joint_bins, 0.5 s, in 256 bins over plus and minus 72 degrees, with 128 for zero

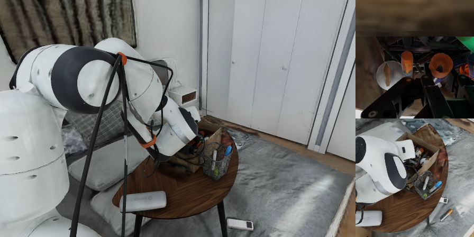R joints 14 8 -16 -132 -59 185 59, 644 69 61, 64 2 -77, -3 100 0, 26. Camera -38 -365 586, 71 54 -46, 59 -81 -5

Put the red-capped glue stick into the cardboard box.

128 128 128 128 128 128 128 1
